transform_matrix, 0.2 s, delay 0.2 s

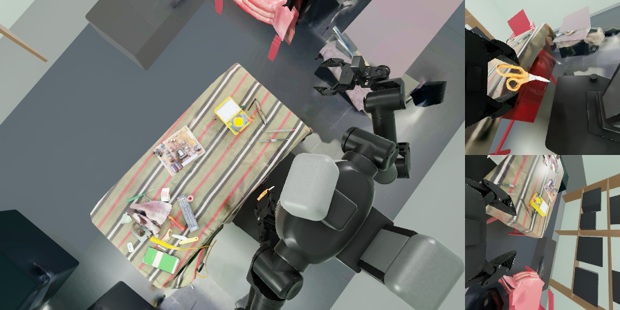R 264 -453 213, 76 28 -58, 36 -93 2, 92. L 110 57 -10, 41 -51 -76, 2 84 -55, 71. Camera 262 108 1392, 6 -8 -100, -79 -62 0
right matrix: 0.541 0.356 0.761 0.264 0.222 -0.934 0.280 -0.453 0.811 0.018 -0.585 0.213; gripper: 0.092
left matrix: -0.910 0.023 0.413 0.110 -0.209 0.837 -0.506 0.057 -0.358 -0.547 -0.757 -0.010; gripper: 0.071

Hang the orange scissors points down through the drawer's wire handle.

left matrix: -0.799 0.103 0.592 0.125 -0.153 0.917 -0.367 0.028 -0.581 -0.384 -0.717 -0.031; gripper: 0.050
